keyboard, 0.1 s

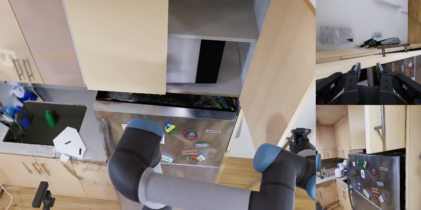R 441 793 522, 19 53 82, -12 85 -52, 32. Camera 1336, 0 77 64, 100 0 0

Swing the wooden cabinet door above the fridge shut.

> d9 w14 x1
